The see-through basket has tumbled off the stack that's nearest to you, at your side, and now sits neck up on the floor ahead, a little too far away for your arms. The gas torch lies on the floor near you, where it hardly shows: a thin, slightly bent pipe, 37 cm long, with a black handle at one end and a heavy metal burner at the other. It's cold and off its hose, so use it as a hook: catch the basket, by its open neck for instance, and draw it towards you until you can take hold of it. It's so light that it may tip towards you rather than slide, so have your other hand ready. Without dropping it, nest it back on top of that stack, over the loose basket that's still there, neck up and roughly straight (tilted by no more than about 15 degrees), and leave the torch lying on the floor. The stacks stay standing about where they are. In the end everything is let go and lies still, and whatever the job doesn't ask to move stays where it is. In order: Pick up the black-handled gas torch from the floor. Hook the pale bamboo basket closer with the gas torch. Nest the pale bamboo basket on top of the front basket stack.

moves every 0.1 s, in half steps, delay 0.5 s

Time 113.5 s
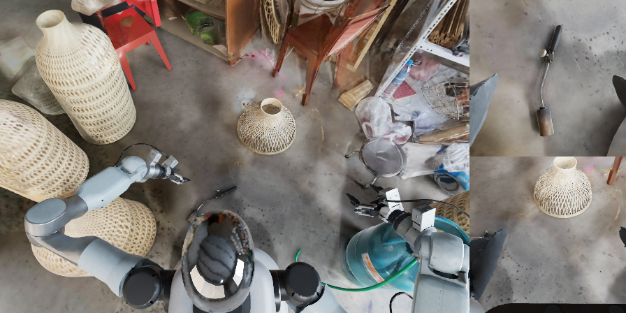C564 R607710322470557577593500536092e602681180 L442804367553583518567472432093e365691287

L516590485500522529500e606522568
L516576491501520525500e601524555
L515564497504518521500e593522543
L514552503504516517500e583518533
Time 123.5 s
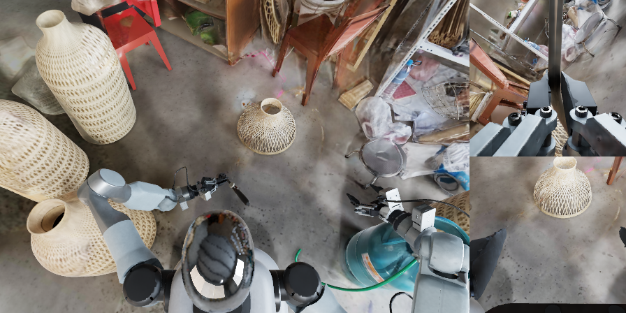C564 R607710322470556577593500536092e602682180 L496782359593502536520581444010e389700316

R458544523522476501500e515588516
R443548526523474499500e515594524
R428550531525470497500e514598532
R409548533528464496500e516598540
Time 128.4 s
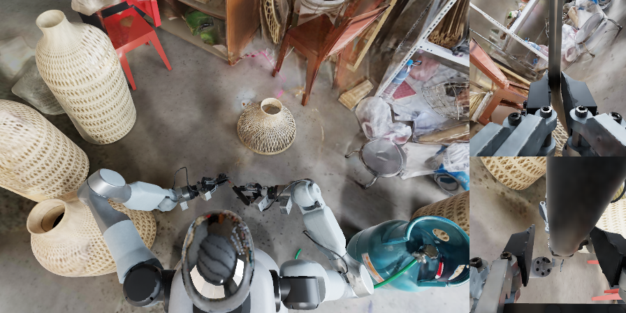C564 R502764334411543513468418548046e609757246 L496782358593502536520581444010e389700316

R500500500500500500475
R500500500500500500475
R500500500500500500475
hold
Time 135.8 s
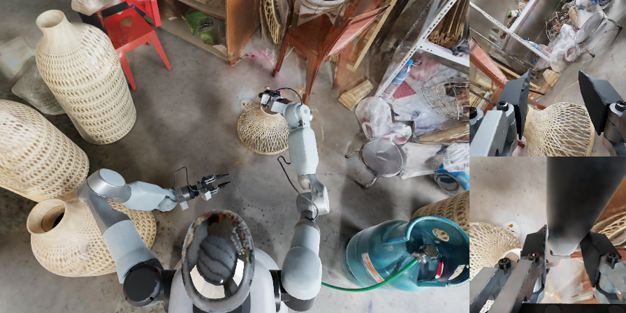C564 R538751462462548579529425560026e575739316 L496782359593502536520580444041e389699316

R505500505
R505498503
R504496501
R504498501
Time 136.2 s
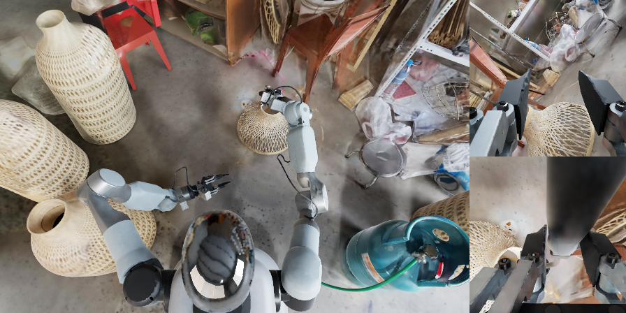C564 R538750464464549579530425559026e574738317 L496782359593502536520580444041e389699316

R504498501
R502498500
R502498500
hold
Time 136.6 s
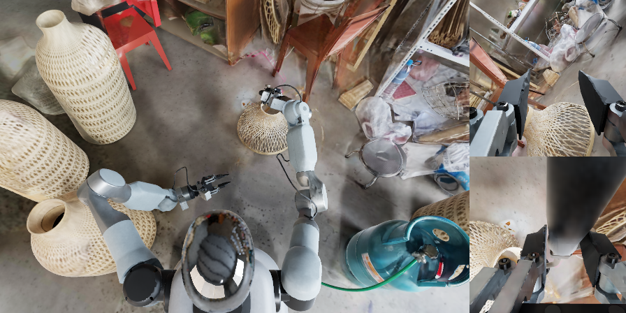C564 R538751465464549579530425560026e574737318 L496782359593502536520580444041e389699316

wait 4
R502530502 L495502511494496499500
R503560505 L491504521488492499500
R503584503 L490506525485490501500
R500566498 L497502516492494500500
R500558500 L497502516492494500500
R501564504 L493504521488492499500
R502586502 L492502525486490499500e490496492
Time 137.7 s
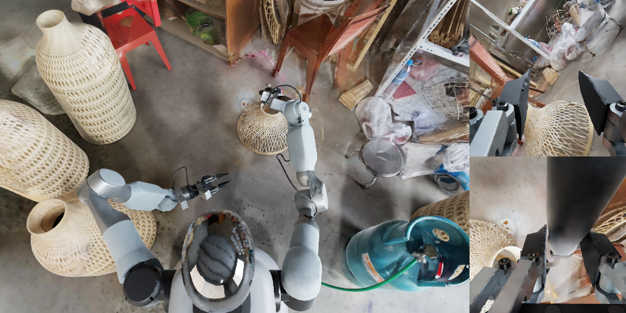C564 R539752465465548580529424559026e574737318 L495782360592503538522578442041e389699316

R502566498 L497502514490494500500e486502489
R500560498 L494500517488492497500
R498564502 L492504527484488499500
R498572498 L492502525486490499500
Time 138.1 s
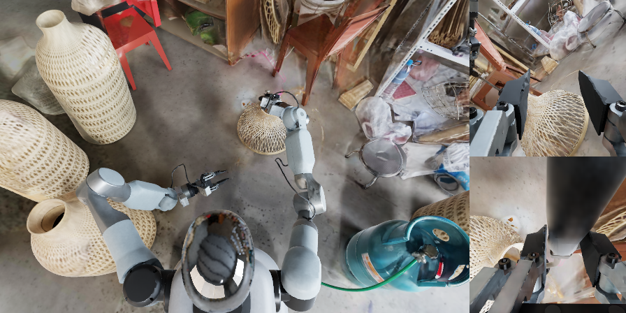C564 R539765466464548580529424558026e572741316 L493783365589507544526573436041e388698316

R499578494 L494502525485490501500e486496489
R499576496 L490508528482488500500e483500486
R497564495 L492500525486488497500
R488542473e515524477 L492502527486488499500
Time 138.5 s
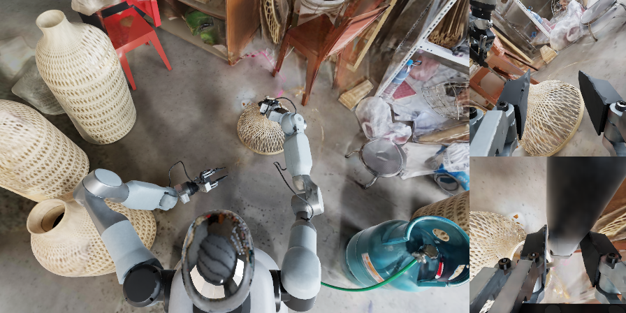C564 R540777467465548580529424558026e571743316 L492785370586511550531565431041e386697314

R477514456e532542456 L490504535480486500500
R466502439 L490500537482486500500e483498486
R460494432 L494502529484488500500e480506481
R460494432 L492502527484488499500
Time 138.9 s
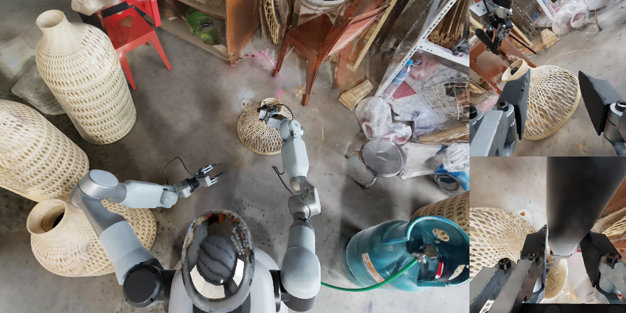C564 R539789466465549580529425559026e569745315 L490786374582517554536558427041e385696313

R462492432502494502490 L494500525486490499500
R464492431502494502490 L492500527486490499500
R467494427 L494500527486490499500e493500494
R475496454 L498500518492494500500e492506492
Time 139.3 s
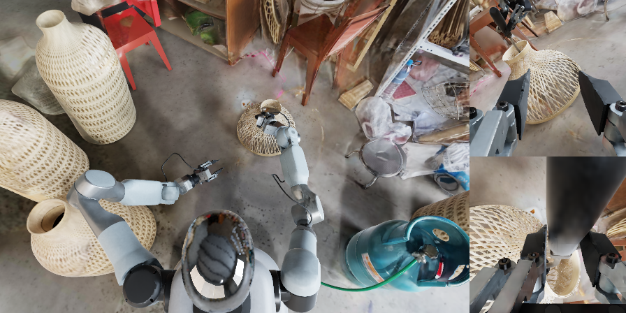C564 R536792456466550580530425559026e574753306 L487787382576525560545547424041e384694312

R473498453500496502490 L496500520492492500500
R472496441 L491506523488490499500
R467498425500496500490 L492502527486490499500
R474502449 L496498520492494500500
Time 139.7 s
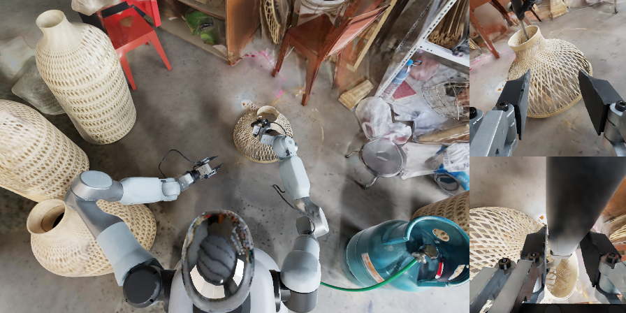C564 R530791443464549579529425559026e579760296 L485788386572532562551538423041e382693311

R476500452500496500490 L495498521492494500500
R474498441500496502490 L492504525488490499500
R467498427 L491500531488488499500
R476500452 L496498520492494500500
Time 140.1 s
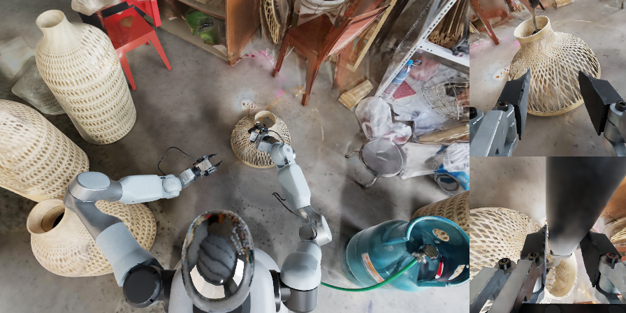C564 R526790434463549579528425560026e582763289 L484789389568536564555532423041e382693310

R476498452500496500490 L496498520492494500500
R474498441 L492502527488490499500
R467498425500496500490 L493500531486490499500
R474500449 L495498521492494500500
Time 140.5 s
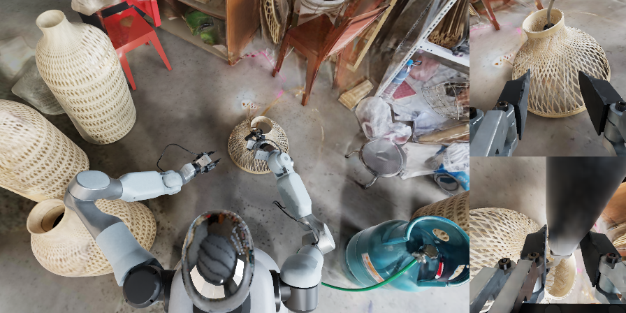C564 R521790422461549578527425560026e585766281 L482790394563542565561524425041e382692311

R474500449 L495498521492494500500
R474500441498496502490 L493504523487490501500
R465500427 L491500533487488501500
R476502450 L495496521492494500500
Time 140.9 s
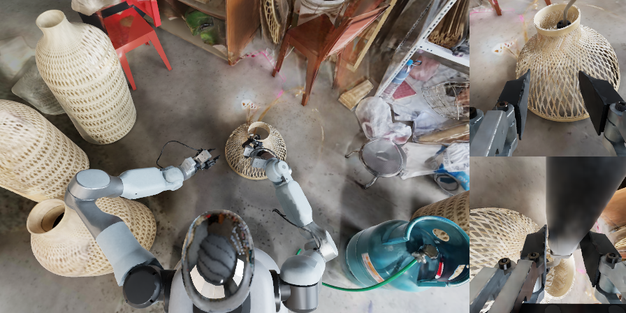C564 R517789413460549578526425560026e587768275 L481790397560547565565518426041e383691311

R475502447500496500490 L493498521492494500500
R473500439e491514455 L490502525488490499500
R468500432e487518448 L493500531488490499500
R474498451497496503490 L495498523492494500500
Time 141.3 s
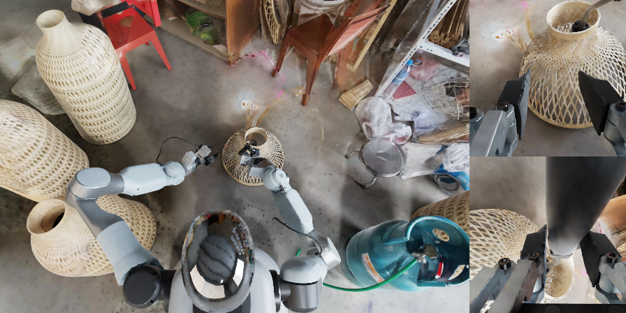C564 R512788401459549577525425561026e588769267 L479791402556553564570512429041e384690312

R482500459 L496498520494494501500
R485498464 L495500515494494501500
R483500464e485512466 L497498516494494499500
R485500468e481514467 L497498516494496499500
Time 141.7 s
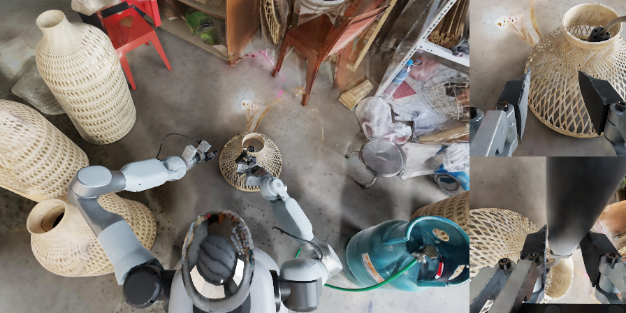C564 R508788392458549577523424561026e589770261 L478792405553558562573506432041e385689313

R488502473500498502490 L499500512496496501500
R491502477 L498500510
R492502482 L498498508498498500500
R493502486e480512481 L498498508
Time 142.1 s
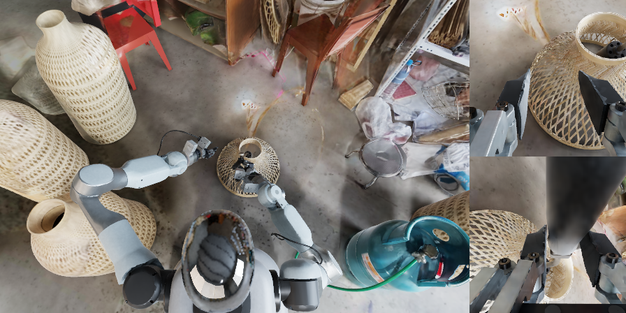C564 R505787384457549576523425562026e588772256 L477792408550561561576503435041e387689314

R493504486e476514478 L498498508498498500500
R493504486 L501500506
R493504484 L501500506498498500500
R493504486 L501500504
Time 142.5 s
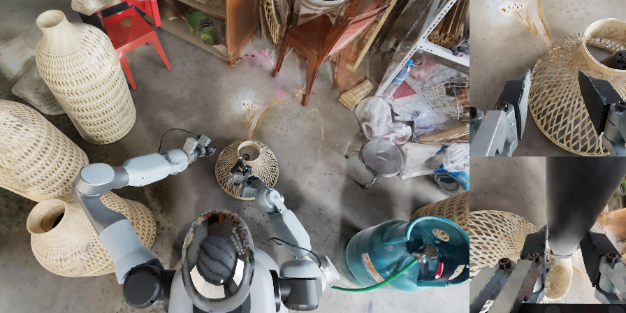C564 R503787380456549576523425562026e586773252 L476793410549563561578501437041e388689315

R496504491e484508488
R497504495e484508490
R497504495
R497504495
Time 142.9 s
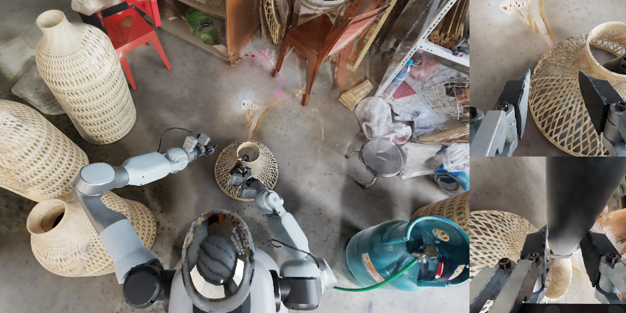C564 R502786378456548576523424561026e583775249 L476792411548564560579499438041e388689315

R497504495
R497504495
R497504497
hold
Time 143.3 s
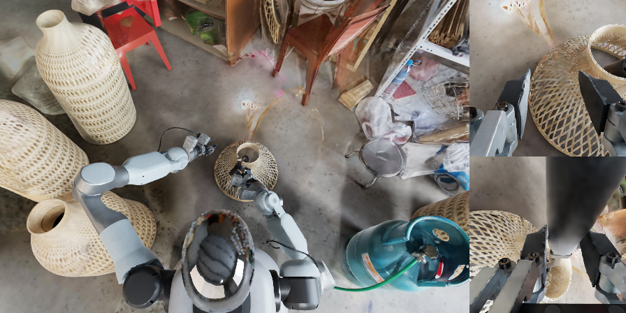C564 R502786377456548576523425561026e582776248 L476792411548564560579499438041e388689315

hold
hold
hold
R508458518
R515414534
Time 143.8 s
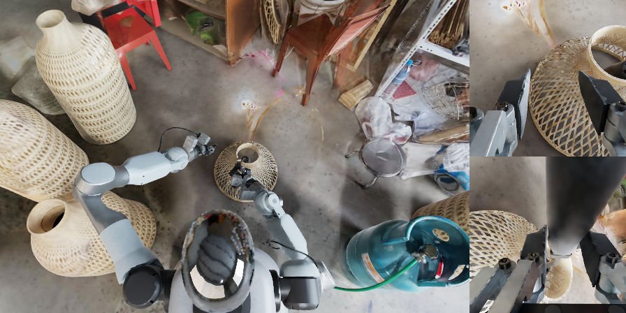C564 R502787377456549576523425562026e582776248 L476792411548564560579499438041e388689315

R511372533506504499490
R504360519511508498490e467506564
R524390495511506496490e471510520
R553414483510506500490
R578464482509506498490
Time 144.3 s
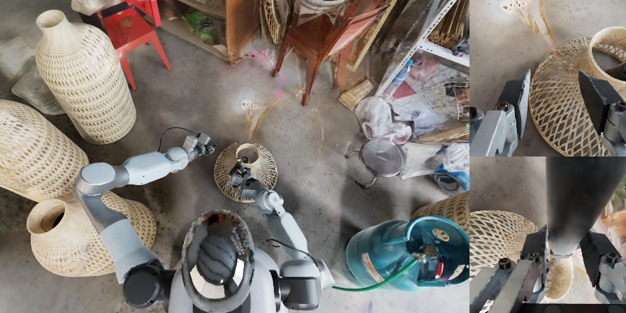C564 R502784377455551574523427564026e581776250 L476792411548564560579499438041e388689315

R576500482507502497490e506506428
R576522482e498508418
R555514492
R555512492504504499490
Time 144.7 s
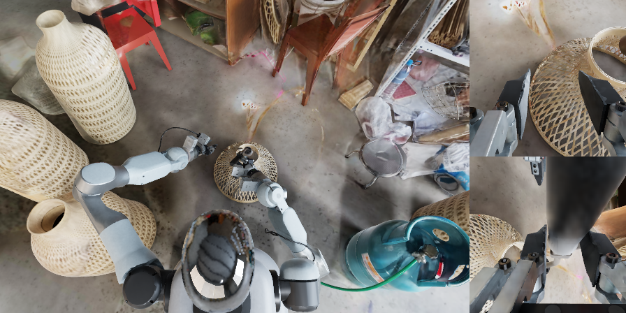C564 R507761378459548578524423560026e579776257 L476792411548564560579499438041e388689315

R562514487506502499490
R578524482
R556514490
R555518492502504498490
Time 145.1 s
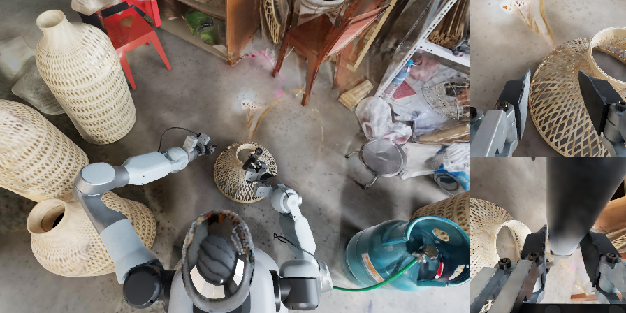C564 R518763375459547578523422558026e581776247 L476792411548564560579499438041e388689315

R560524489504502499490
R577534486
R555522492
R551528493503504497490
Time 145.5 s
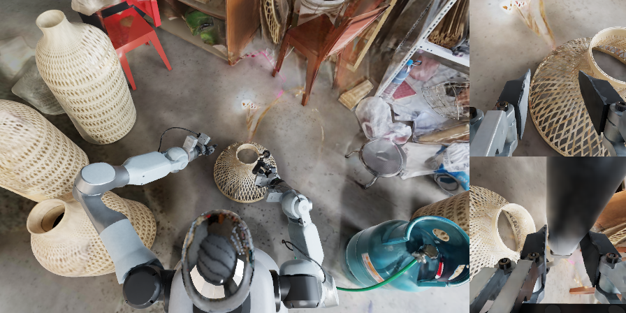C564 R529766372459545580523421557026e584774236 L476792411548564560579499438041e388689315

R554536489
R565550486502502498490
R547534492
R543538493
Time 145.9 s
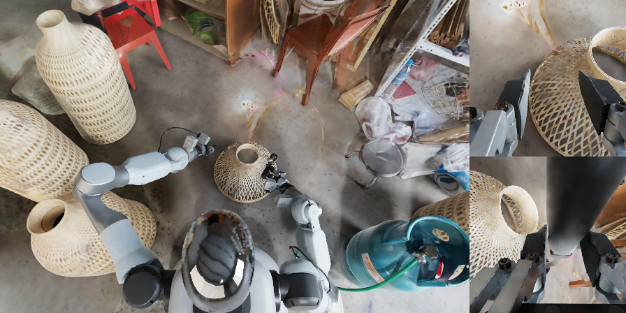C564 R540772369460544580523420556026e585771225 L476792411548564560579499438041e388689315

R543548493
R552562489502504498490
R538544494
R534544493
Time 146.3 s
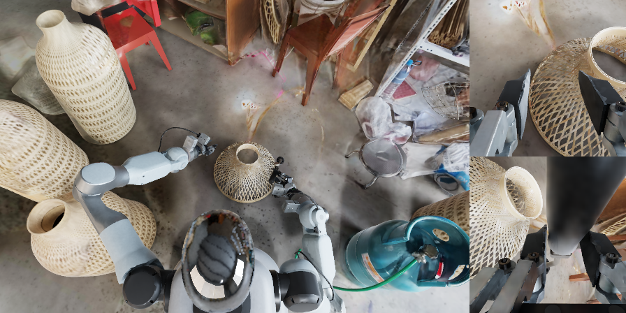C564 R548779366460543581522419554026e585769218 L476792411548564560579499438041e388689315

R536550494
R543566491502502498490
R532548495
R532546495
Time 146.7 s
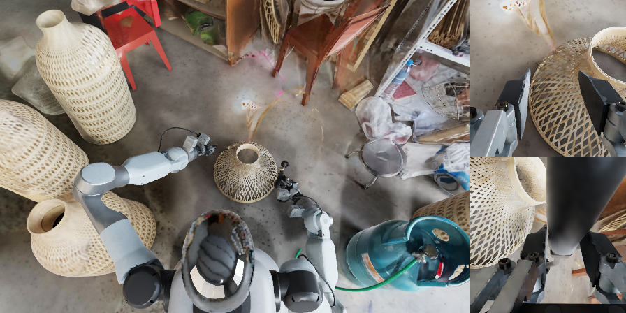C564 R556789364461542582522418553026e585767212 L476792411548564560579499438041e388689315

R536552494
R543568491502502498490
R534548495
R532546495
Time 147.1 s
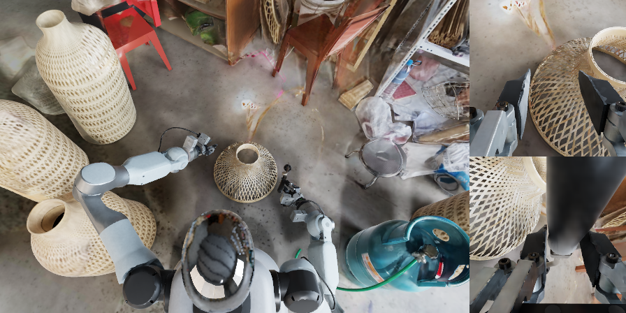C564 R561800362461541582521417552026e584766209 L476792411548564560579499438041e388689315

R532552493
R541566491502502498490
R530546494
R528546496500500498490e521492509
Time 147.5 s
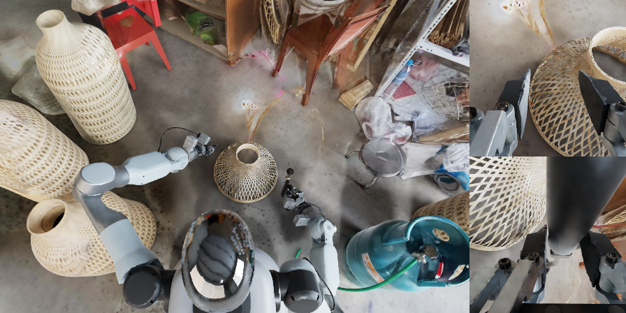C564 R566809361461540583521416551026e583766209 L476792411548564560579499438041e388689315

R528552496503498495490e530490513
R535560491501498494490
R526548491
R516536493500496490490
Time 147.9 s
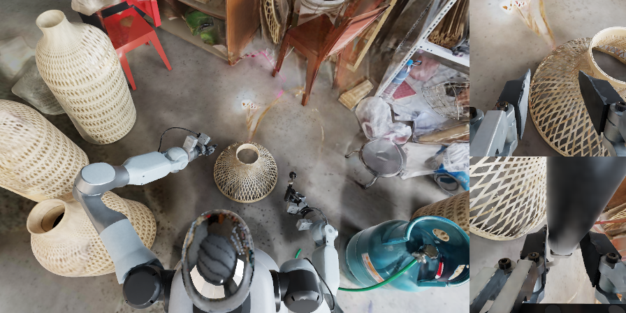C564 R572821358462540583520416550026e584766209 L476792411548564560579499438041e388689315

R508528493504490482490e539480511
R503522495503490484490e549474511
R504522493501492486490
R503516495500496492490
